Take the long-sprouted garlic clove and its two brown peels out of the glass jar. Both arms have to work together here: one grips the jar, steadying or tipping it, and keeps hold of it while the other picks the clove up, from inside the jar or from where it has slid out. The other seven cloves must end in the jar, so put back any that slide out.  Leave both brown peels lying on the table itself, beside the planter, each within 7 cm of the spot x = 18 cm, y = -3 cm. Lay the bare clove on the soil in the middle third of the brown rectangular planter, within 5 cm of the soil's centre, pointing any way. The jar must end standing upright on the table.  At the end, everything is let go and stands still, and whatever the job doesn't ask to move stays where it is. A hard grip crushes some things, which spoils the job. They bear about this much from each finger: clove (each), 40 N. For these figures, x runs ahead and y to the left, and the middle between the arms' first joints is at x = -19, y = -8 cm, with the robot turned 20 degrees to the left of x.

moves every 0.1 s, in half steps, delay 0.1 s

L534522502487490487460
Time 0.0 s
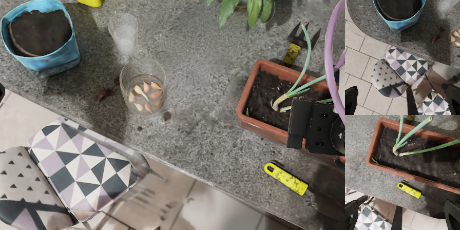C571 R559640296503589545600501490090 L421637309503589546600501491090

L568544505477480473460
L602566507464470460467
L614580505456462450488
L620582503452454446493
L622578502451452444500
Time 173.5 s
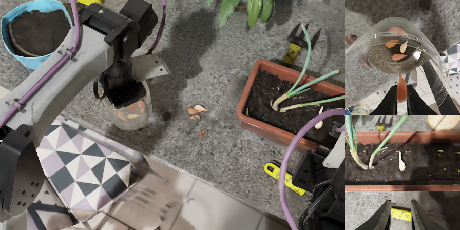C571 R569662290529569567592500461020 L475687323497600495549497413009

L511556524510500496500
L511542522508500496500
L509532520506500496500
L509522518504500498514
L505520514502500498509
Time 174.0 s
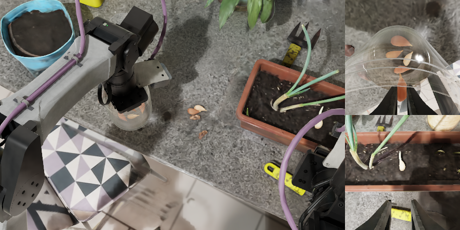C571 R569662290529569567592500461020 L476692325499600499549499413014

L504518510
L502518508
L502518506
L500518506
L500518504
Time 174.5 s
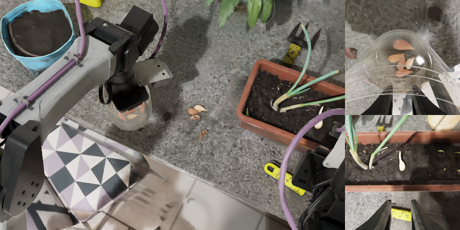C571 R569662290529569567592500461020 L476692326500600500549500413019

L500490502498500502495
L498462500498500502495
L498432502498500502495
L500410502
L500408496500502502500
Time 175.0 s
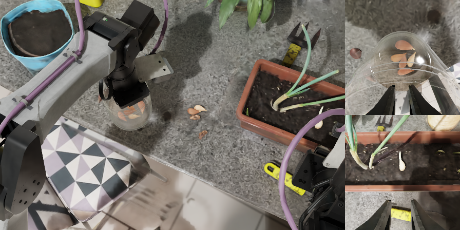C571 R569662290529569567592500461020 L477686328501600501549501413012

L497414488
L527430483510520500500
L559438483524534495500
L589448486536548492512
L608440495549556486512
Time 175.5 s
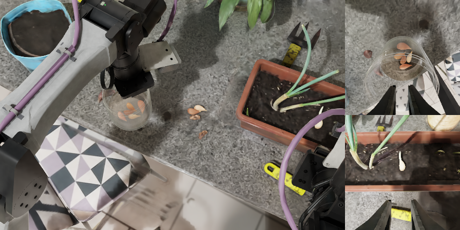C571 R569662290529569567592500461020 L485676326503600506537505407017

L605444509551554482507
L597454518549550480500
L589478522537546480500
L583498520529544481500
L571532517511538481500
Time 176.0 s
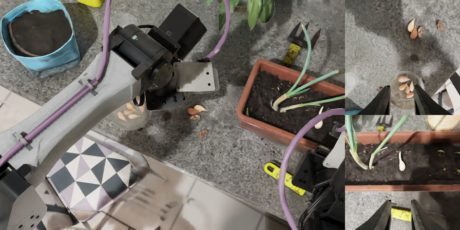C571 R569662290529569567592500461020 L502674325517596523507522403023

L562564509495536480500
L550598506477532483500
L540622498465528486500
L528610501465522488500
L524584501471518487500
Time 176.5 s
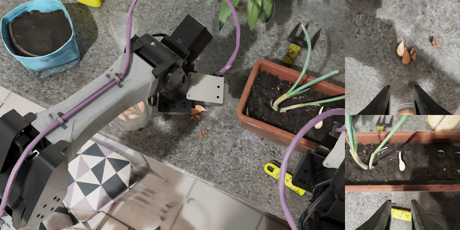C571 R569662290529569567592500461020 L508695325525597504491506401023

L528552503483514485500
L530538505491512484500
L524518505497508488500
L518508505500506490500
L514498505500504492500
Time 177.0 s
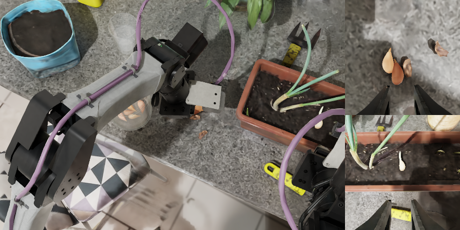C571 R569662290529569567592500461020 L510705324529596494485499401023

L512496505500502494500
L508496504
L508496504
L508496504
L506496506
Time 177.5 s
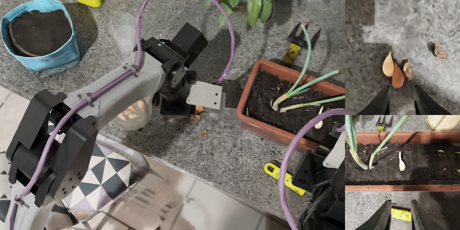C571 R569662290529569567592500461020 L511705325531595494484498401023

L504498504
hold
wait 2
L496512504
L492524506
L490534506
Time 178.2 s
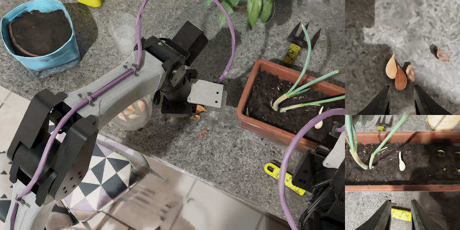C571 R569662290529569567592500461020 L512705326532595494484499401023

L490538500
L494532494
L498526490
L504516492
L506512490
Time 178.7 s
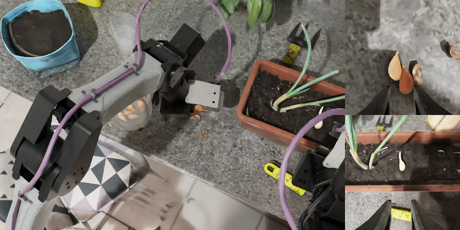C571 R569662290529569567592500461020 L511709327532595495485500401023

L503512488
L502510490
L500508492
L500506490
L500506490
L500506490
L500506490
L500506490
L500506492
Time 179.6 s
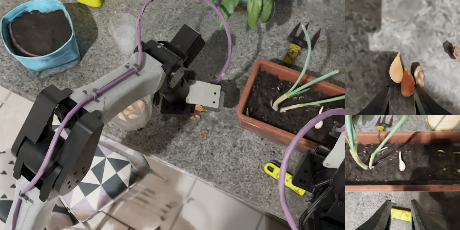C571 R569662290529569567592500461020 L512710327532595495484500401023

L500504494
hold
hold
hold
L502502500
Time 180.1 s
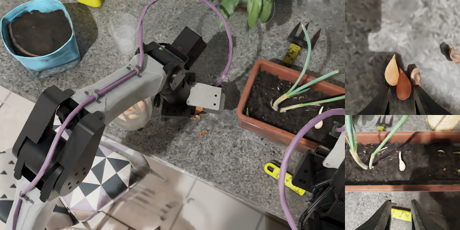C571 R569662290529569567592500461020 L512711326532595494485499401023

L504500498
L504500498500500500495
L504500500500500500495
L502500500500500500495
L502500502502500500495
L502500502502500500495
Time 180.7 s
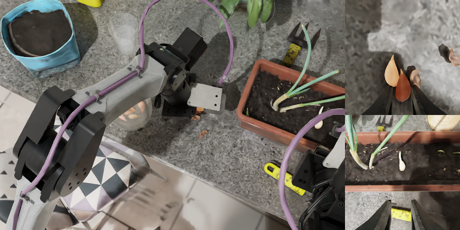C571 R569662290529569567592500461020 L512711326532595494485499401016

L502500502502500500495
L500500502500500500495
hold
hold
hold
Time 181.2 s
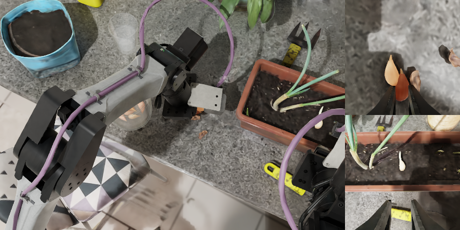C571 R569662290529569567592500461020 L512711325532595494485499401012

hold
L500468504502500500495
L500438504502500500508
L494406506
L488380507
L462354500502504500500
L442330491
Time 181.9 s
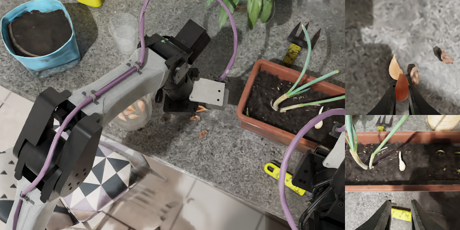C571 R569662290529569567592500461020 L512702326531595492484497401012

L417328490502506504500
L405336488502506506500
L389372485503506520500
L373404482504506534500
L369440484506504544500
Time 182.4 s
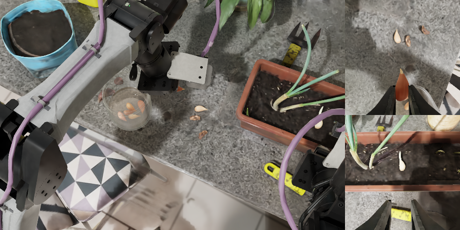C571 R569662290529569567592500461020 L497678327526596494484498401012

L369458490508502548500
L388466493510500544500
L404468494512500538500
L432470493509502526500
L454470492507502516500
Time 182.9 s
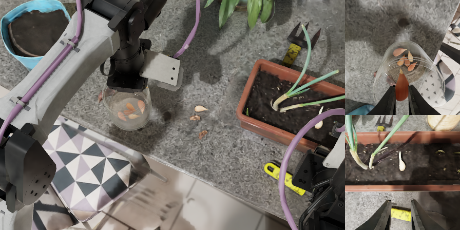C571 R569662290529569567592500461020 L481676327502600497485497401012

L470470493506502508500
L476470491504502506500
L478470491
L480468491
L482472493
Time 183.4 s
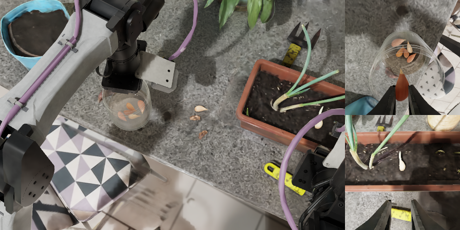C571 R569662290529569567592500461020 L479675327499600498485498401012

L488480495
L494492496
hold
L502506500
L502506502
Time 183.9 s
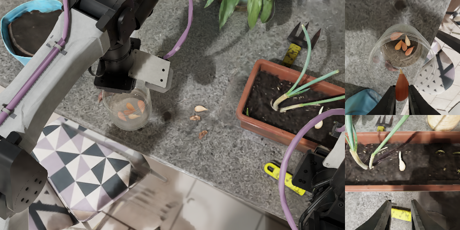C571 R569662290529569567592500461020 L477672326498600499484499401012

L502506502
L502506502
L504506502
L502506502
L502506502
L502504502
L502504502
L502526502
L500546502
L500568502
L504570508
L509566516508500494500
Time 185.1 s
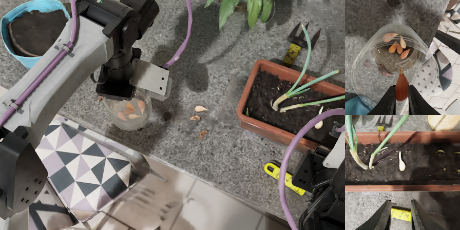C571 R569662290529569567592500461020 L476682324496600495484494401012

L511562520510500494500
L511550520512500493500
L511540520510500494500
L509528518508500494500
L509518516508500496500
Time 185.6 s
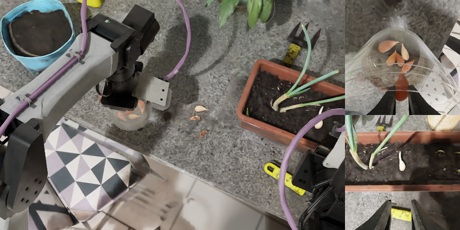C571 R569662290529569567592500461020 L476693325497600497484497401012

L506512510504500496514
L504508506502500498509
L502504504
L502504504
L502504502
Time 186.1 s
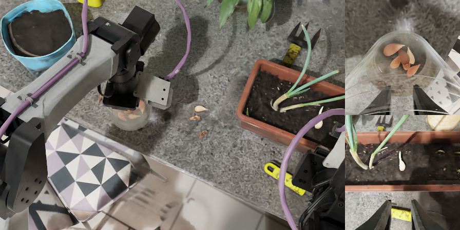C571 R569662290529569567592500461020 L477694326498600499484499401022

L500504502
L500504502
L500478500500500498495
L500452500500500500495
L500426500500500500495
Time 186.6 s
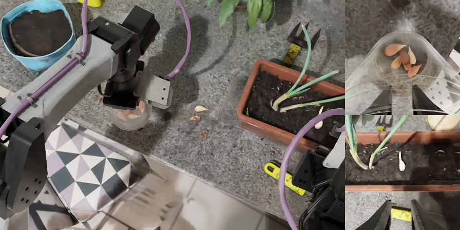C571 R569662290529569567592500461020 L477693326498600499484499401017

L502406500
L504404492
L503408480496498500500
L544424460500492496500
L583440442502486492500
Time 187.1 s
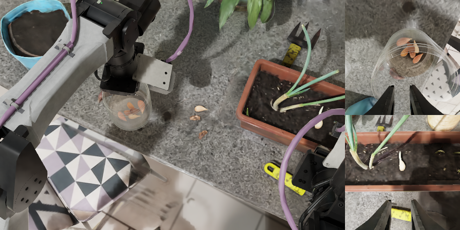C571 R569662290529569567592500461020 L479677329500600503485503401015

L619452429505480486511
L635448432509476480511
L624456450509474476506
L615464471511474471500
L600494491505482468500
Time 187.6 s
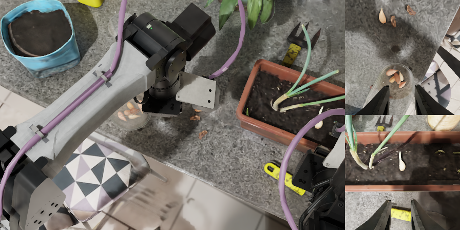C571 R569662290529569567592500461020 L503672316508600506491506401025

L588522506500490466500
L571560525494502464500
L560592535488514462500
L548612550484522461500
L541612560486528457500
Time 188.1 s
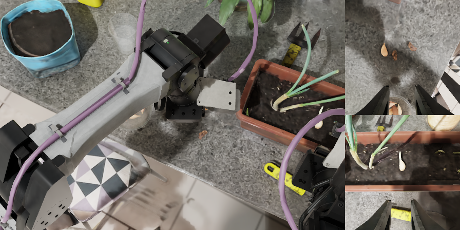C571 R569662290529569567592500461020 L512685318524597499492501400025

L540590554492528458500
L540568540494528460500
L539550526499524468500
L535546516499520474500
L528526507501514480500
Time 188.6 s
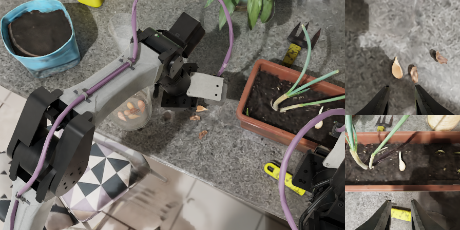C571 R569662290529569567592500461020 L514703327539592489480497402025

L522510503501510486500
L516496501502506490500
L512494501500504492500
L510494502500502492500
L510494502500502494500
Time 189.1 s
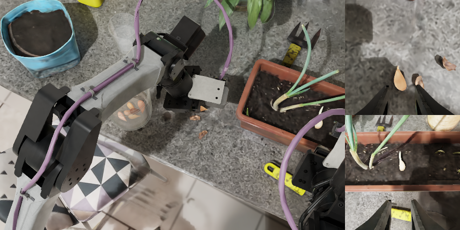C571 R569662290529569567592500461020 L516705327542590488476498403025

L508496502
L506498500
L504498502
L504498502
hold
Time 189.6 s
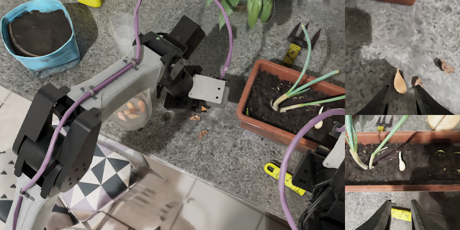C571 R569662290529569567592500461020 L517705327544589487476498403025

hold
hold
hold
hold
hold
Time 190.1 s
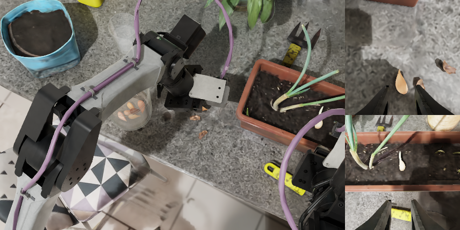C571 R569662290529569567592500461020 L517705327544589488476499403025

hold
L502516504500492498500
L504530506500484498500
L502540504498484498500
L498542500496488500500
L498530500498492500500
L498520498
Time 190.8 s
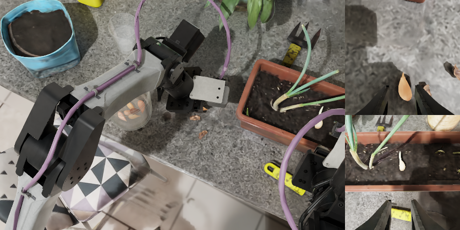C571 R569662290529569567592500461020 L518709328546588491481500402025

L496512494
L496510494
L494510492
L494508492
L496504496
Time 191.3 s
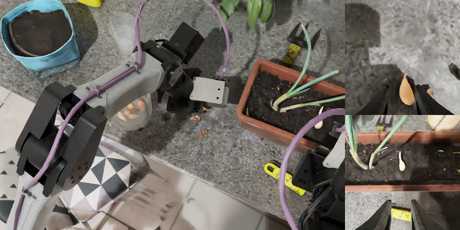C571 R569662290529569567592500461020 L517711328546588491482499402025

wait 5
L498496502
L496496502
L496496500500500502495
L496496500500500502495
L496496502502500500495
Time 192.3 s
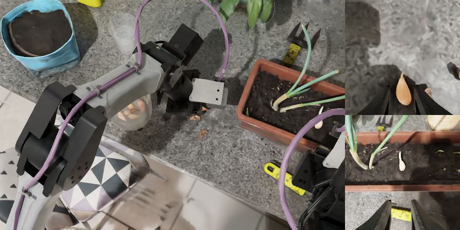C571 R569662290529569567592500461020 L517711328546588490483498402021

L498496504502500500495
L498496502502500500495
L498496502502500500495
L498496502502500500495
L498496502502500500495
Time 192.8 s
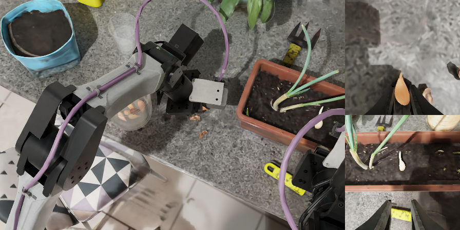C571 R569662290529569567592500461020 L517711327546588490483498402013

L498496502
L498496502
L498496502
L498496502
L498462502500500502495
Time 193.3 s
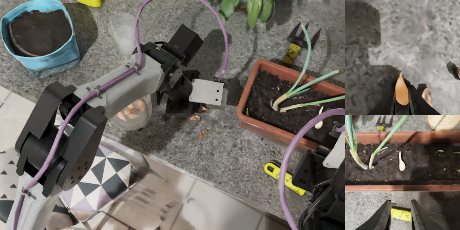C571 R569662290529569567592500461020 L517711327546588490483498402012

L496430502500500502508
L492392502500498504500
L490364500502496506500
L469346487499492520500
L449344472496486536500
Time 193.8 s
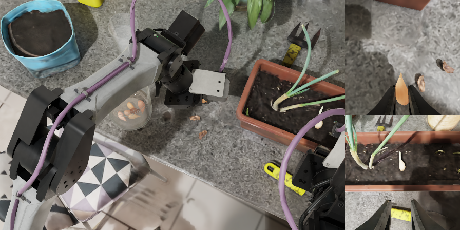C571 R569662290529569567592500461020 L516695329543590493484500401012

L418368462492486548500
L390392457490488554500
L364436456492496554500
L346462467496502552500
L347482481500510546500
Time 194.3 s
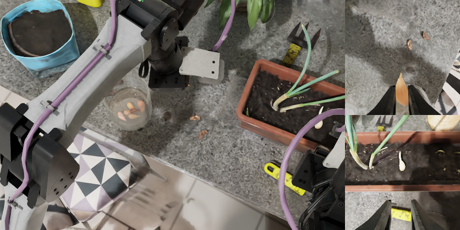C571 R569662290529569567592500461020 L500674326519598497491498400012

L358490494504514540500
L390496499505516530500
L418498498505516524500
L454496498503514516500
L478494499502510508500
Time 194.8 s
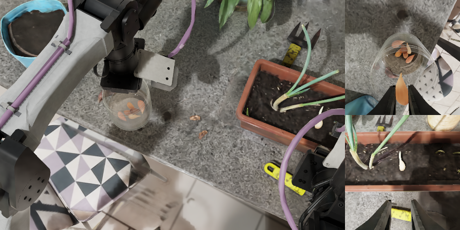C571 R569662290529569567592500461020 L478673327501600499486499401012

L492496496500508504500
L496496494
L498494494
L498494494
L498494494
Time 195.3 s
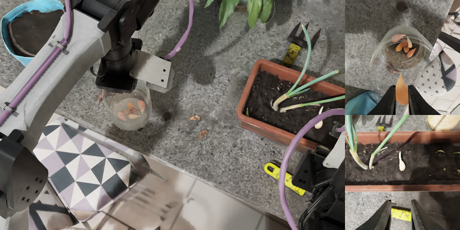C571 R569662290529569567592500461020 L477673327499600500483499401012

L500494494
L500496496
L500498496
hold
hold
